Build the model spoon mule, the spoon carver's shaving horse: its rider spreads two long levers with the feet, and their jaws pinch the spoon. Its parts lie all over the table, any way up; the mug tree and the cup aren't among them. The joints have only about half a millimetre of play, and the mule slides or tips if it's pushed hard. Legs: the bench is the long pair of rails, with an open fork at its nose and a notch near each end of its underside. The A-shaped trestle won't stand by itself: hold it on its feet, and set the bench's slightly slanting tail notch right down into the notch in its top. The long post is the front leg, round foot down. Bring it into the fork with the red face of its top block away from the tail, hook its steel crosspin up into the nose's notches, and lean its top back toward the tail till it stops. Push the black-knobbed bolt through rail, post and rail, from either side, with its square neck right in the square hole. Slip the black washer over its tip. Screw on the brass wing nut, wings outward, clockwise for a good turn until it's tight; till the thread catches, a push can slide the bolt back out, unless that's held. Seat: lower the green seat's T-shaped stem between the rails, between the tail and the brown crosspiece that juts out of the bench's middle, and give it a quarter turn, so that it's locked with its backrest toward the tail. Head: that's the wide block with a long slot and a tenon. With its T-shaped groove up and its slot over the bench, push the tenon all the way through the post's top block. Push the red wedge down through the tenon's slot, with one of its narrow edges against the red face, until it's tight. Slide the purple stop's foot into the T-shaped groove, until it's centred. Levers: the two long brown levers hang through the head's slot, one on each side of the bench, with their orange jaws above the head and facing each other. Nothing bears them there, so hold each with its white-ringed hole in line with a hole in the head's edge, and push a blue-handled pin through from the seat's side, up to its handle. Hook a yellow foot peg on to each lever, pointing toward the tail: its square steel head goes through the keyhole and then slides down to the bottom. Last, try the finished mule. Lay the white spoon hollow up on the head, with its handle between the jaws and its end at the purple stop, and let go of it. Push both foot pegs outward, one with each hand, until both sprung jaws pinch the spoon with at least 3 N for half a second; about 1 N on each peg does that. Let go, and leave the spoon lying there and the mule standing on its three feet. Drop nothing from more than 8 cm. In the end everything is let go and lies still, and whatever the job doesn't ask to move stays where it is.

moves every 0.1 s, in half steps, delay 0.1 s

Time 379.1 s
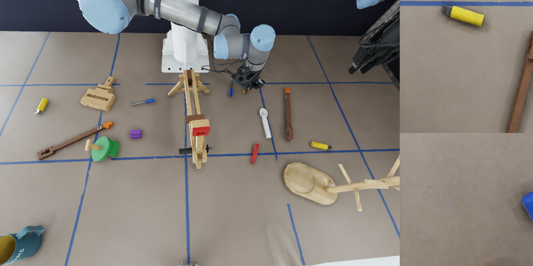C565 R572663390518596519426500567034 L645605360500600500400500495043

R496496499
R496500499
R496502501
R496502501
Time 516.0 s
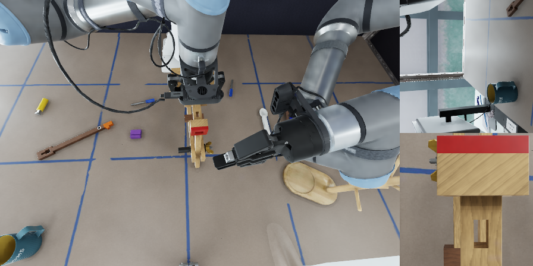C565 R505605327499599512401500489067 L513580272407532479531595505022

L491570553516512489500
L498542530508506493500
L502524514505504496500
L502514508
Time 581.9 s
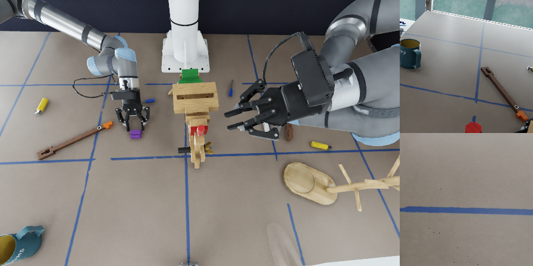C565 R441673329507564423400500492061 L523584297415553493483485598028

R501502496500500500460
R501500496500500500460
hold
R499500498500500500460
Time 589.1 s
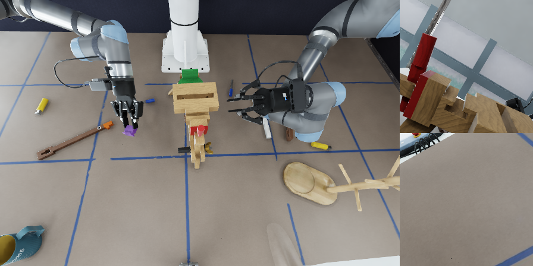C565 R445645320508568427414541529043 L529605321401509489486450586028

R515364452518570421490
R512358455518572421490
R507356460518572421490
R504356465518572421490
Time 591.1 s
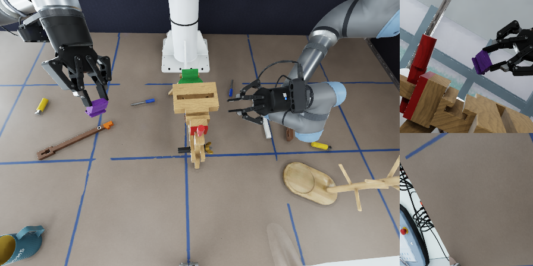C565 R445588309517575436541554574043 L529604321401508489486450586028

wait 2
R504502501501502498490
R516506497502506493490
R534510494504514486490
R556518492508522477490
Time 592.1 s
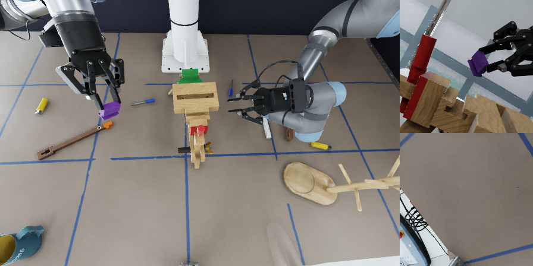C565 R454590307519575437557544569043 L529604321401508489486450586028

R636530493522554448490
R639528496522554448490
R635524499523554449490
R628520504522550454490
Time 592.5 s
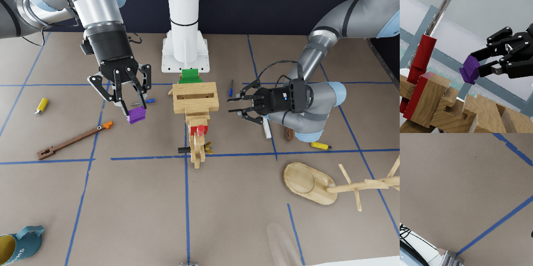C565 R470593306521576439578524557043 L529604321401508489486450586028

R614516504519544459490
R595512505517538466490
R571510506513528475490
R547508505508518485490
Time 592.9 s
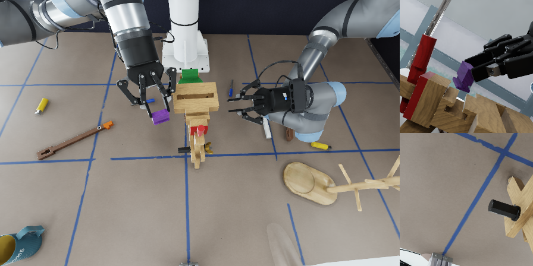C565 R483594306524577441591505542043 L529604321401508489486450586028

R528506504506510492490
R516506504503504497490
R507504502
R505504503
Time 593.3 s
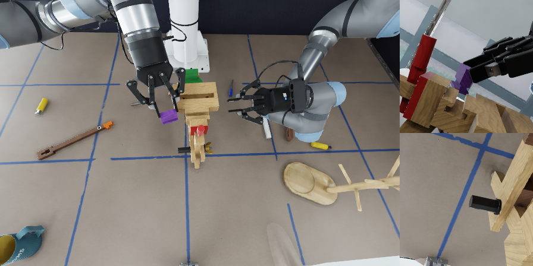C565 R488595307524577441593499537043 L529604321401508489486450586028

R502504501
R502504501
R501504502
hold
hold
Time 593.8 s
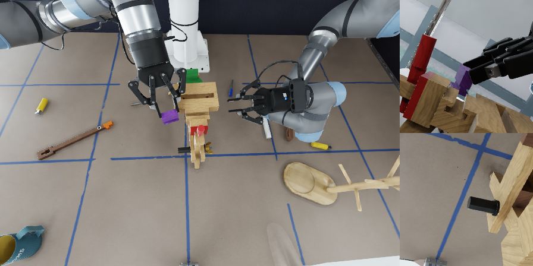C565 R488595307524578442593499537043 L529605321401508489486450586028

hold
hold
R504500499 L496500499500502500471
R508500500499500498490 L493500498500502500471
R511500501 L489500497500500500472
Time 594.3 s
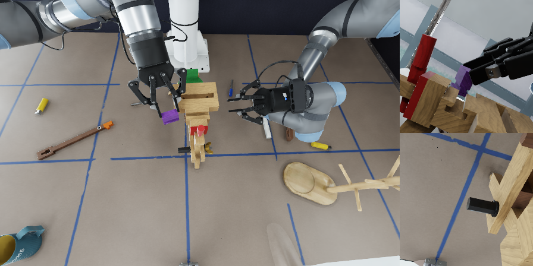C565 R488595307524578442593499537043 L529605321401509489486450586028

R515500502 L485498498
R513498502 L482498497500500500480
R511498501 L480500497
R506498500 L481498499
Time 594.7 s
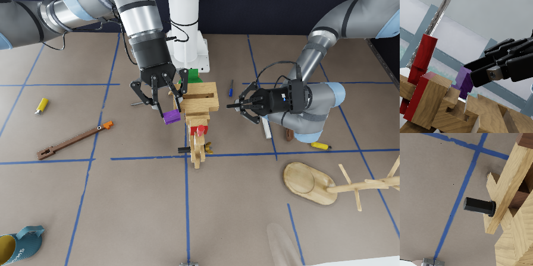C565 R490596307524578442593498537043 L528605321401509489486450586000

R504498499 L483500499
R504498499 L485500500
L485500500
L487500500
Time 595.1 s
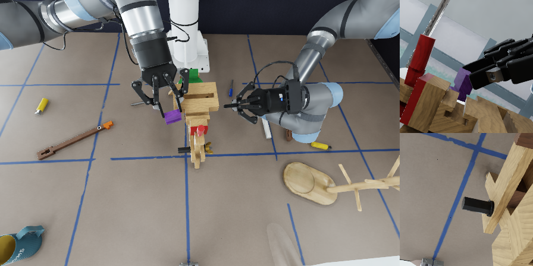C565 R490596307524578442593498537043 L526604321401509489486450586000

L487500500
L487500500
L490500501
L490502501
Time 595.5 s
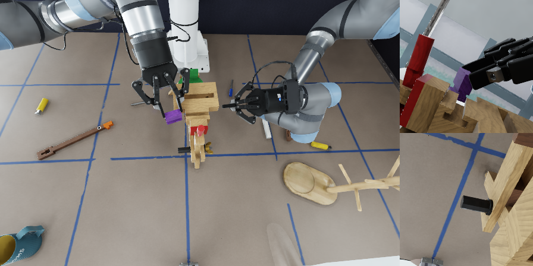C565 R490595307525577442593498537043 L524604320401509489486450586000

L490502501
L490502501
L490500501
L489500499
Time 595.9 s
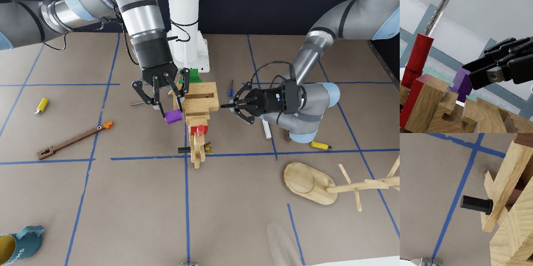C565 R490595307525577442593498537043 L524604320401509489486450586000

L492500500
L492500500
L492500500
L490500501
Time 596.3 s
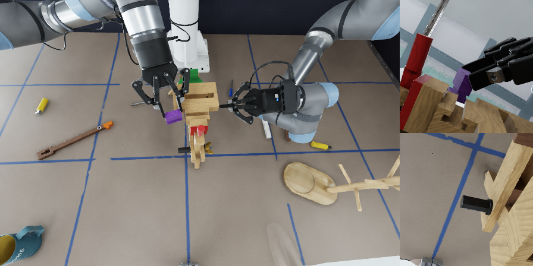C565 R490595307525577442593498537043 L523604320401509489486450586000

L492500500
L494502500
L496502499
L496502501
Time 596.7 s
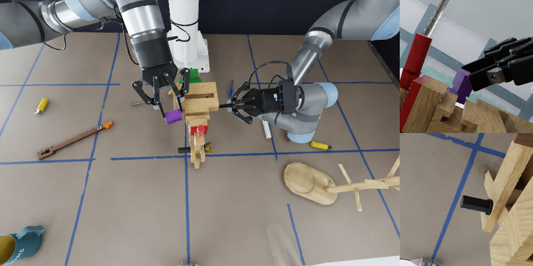C565 R490595307525577442593498537043 L522604320401509489486450586000

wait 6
R502500501499500498490
R506502505
R510500505
R514500504
R515500502
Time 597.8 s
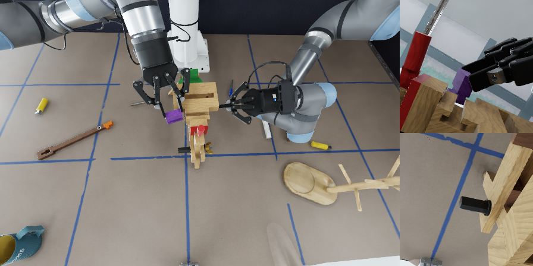C565 R491596308525577442593498537043 L521605320401509489486450586000

R517498501
R515500500
R510500499
R506500500
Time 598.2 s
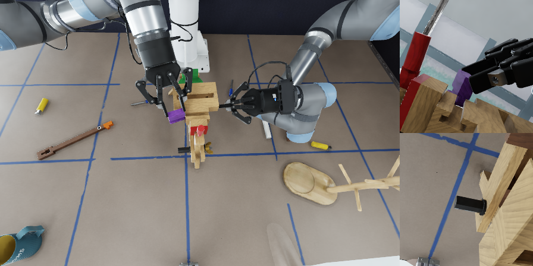C565 R492596308525577442593497537043 L521605320401509489486450586000

R504500499
hold
R504498499
R502498499
R502496501
R502496501
R502496501
R502494501
R501496498
R503496495
R503496495
R503496495
R503496497498508501490
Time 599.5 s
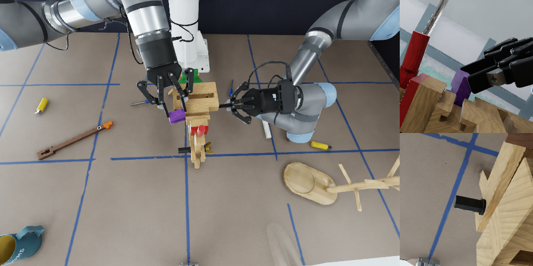C565 R493596308525577442593498536043 L521605320401509489486450586000

R502496499498514501490
R502496501499522502490
R499500504499528502490
R499502504499526502490
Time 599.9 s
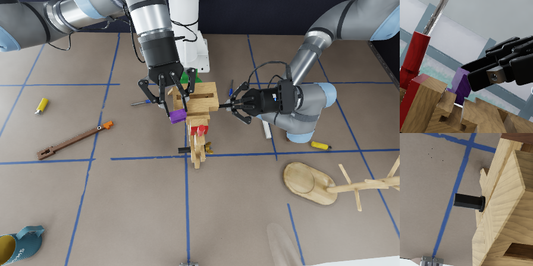C565 R493595308522577440595498532043 L521605320401509489486450586000

R499502504499528502490
R499502504499530504490
R499502502501522502490
R499500502501522502490
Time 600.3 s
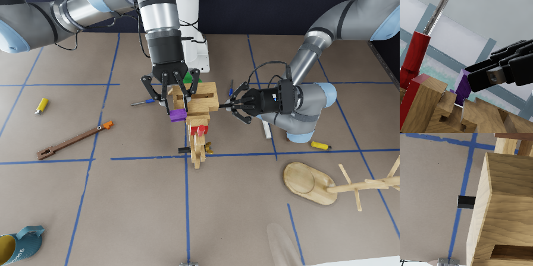C565 R494595308514577438598499521043 L521605320401509489486450586000

R499500502501520502490
R501500502501514502490
R502500501501510502490
R504502501
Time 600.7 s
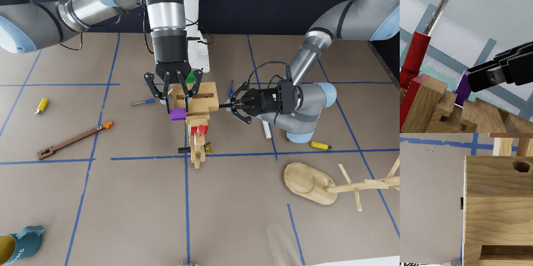C565 R494595309509577437599499513043 L521605320401509489486450586000

R504502501
R506502500
R504500501
hold
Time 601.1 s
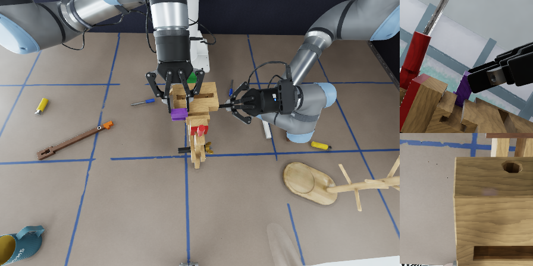C565 R495595309507577437599500511043 L521605320401509489486450586000

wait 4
R504500499
R508500500
R511500501
R511500501
R511500501
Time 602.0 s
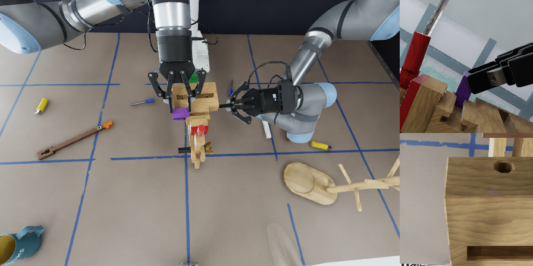C565 R496595309507577437599500511043 L521605320401509489486450586000

R511500501500498500490
R511500501
R511500501
R511500501
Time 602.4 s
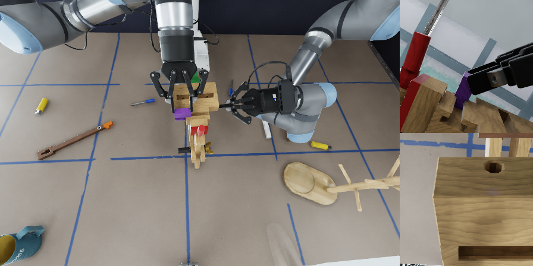C565 R497595309507577437599500511043 L521605320401509489486450586000

R511500501
R509500502
R509500502
R509500502
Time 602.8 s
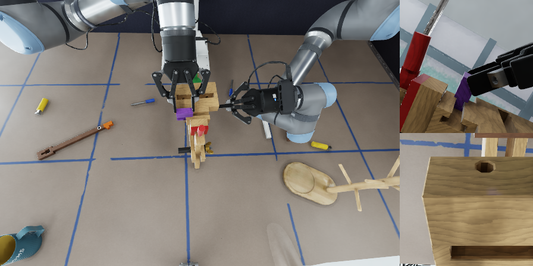C565 R498595309507577437599500512043 L521605320401509489486450586000

R509500502
R509500502
R506500500
R506500500
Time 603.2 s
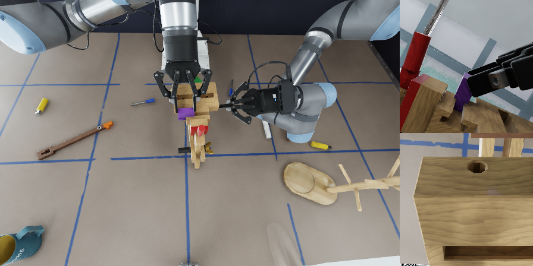C565 R499595309507577437599500512043 L521605320401509489486450586000

R506500500
R509500502
R509500502
R506500500
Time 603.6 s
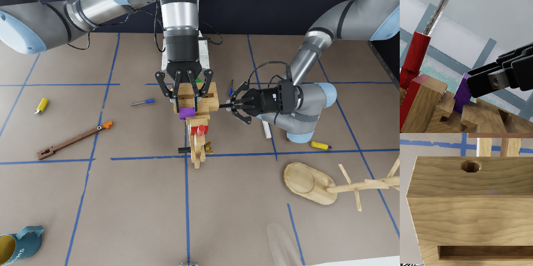C565 R500595309507577437599500512043 L521605320401509489486450586000

R504500501
hold
hold
hold
R500500500501500502514
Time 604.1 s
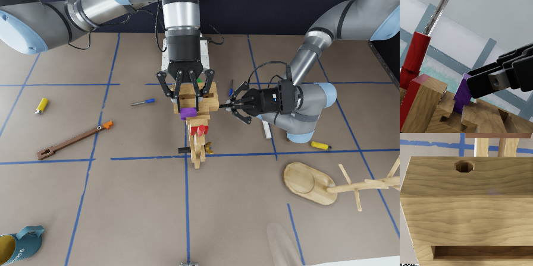C565 R500595309507577437599500512043 L521605320401509489486450586000

R500500500501500502512
R500500500501500502512
R500500500500500500512
R498500501500500500508
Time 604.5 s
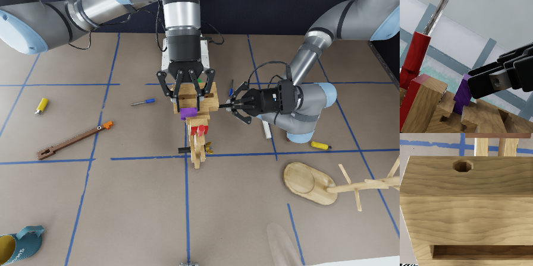C565 R501595310507577437599500512052 L521605320401509489486450586000

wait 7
R501494504
R500488508
R500480515
R498474521
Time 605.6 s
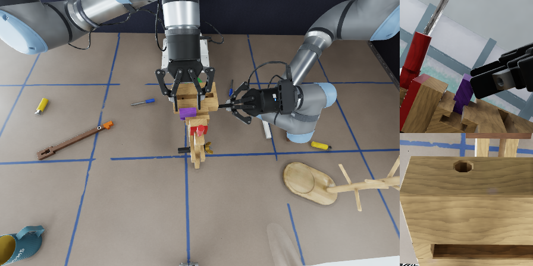C565 R500595310507577437599500512056 L521605320401509489486450586000

R499466525
R500464527
R500464527
R500464527
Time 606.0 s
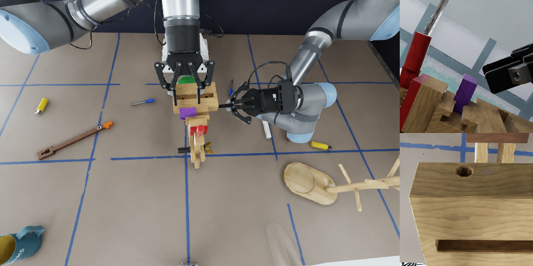C565 R500591313507578437599500512056 L521605320401509489486450586000

R499468523
R500472521
R500480515
R501486510
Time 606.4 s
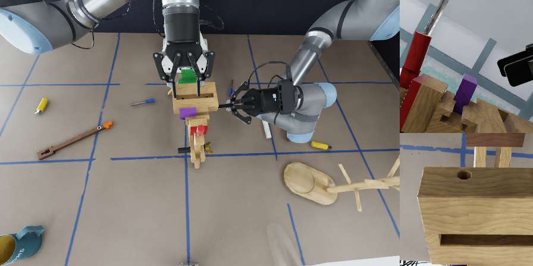C565 R500588316507578437599500512056 L521605320401509489486450586000

R502492506
R501494504
R501496502
hold
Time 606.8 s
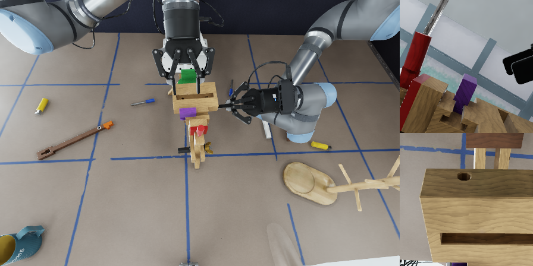C565 R499587316507578437599500512056 L521605320401509489486450586000

hold
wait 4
R500502500500500500460
R500502500500500500460
R500502500500500500460
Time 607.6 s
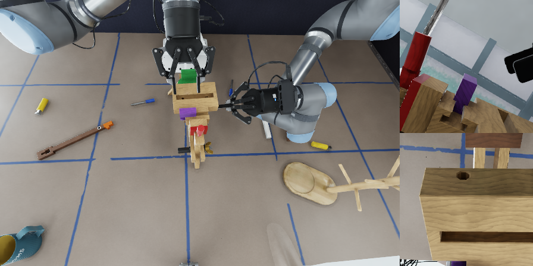C565 R500586317507577437599500512055 L521605320401509489486450586000

hold
R500500500500500500460
R499502498500500500476
R499502498500500500484
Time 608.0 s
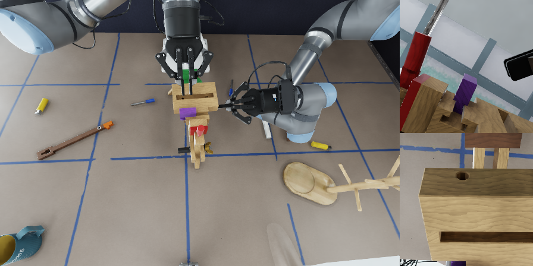C565 R500586317507577437599500512016 L521605320401509489486450586000

R499502498500500500484
hold
hold
hold
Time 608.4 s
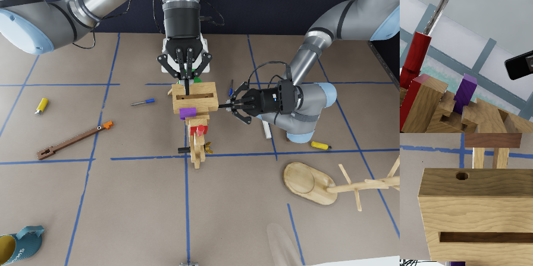C565 R500586316507577437599500512000 L521605320401509489486450586000

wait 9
R483502492501498498500
R440510474502498487500
R382512456501496477500
R332504448500492466500
R310492452499490463500
R329482465499490467500
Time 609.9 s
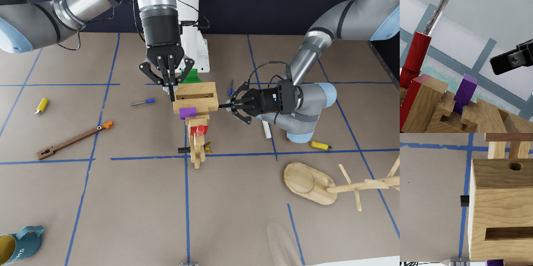C565 R488588312514577438599492513000 L521605320401509489486450586000

R377482480499492477500
R424484491500494485500
R460490497500496492500
R481494499
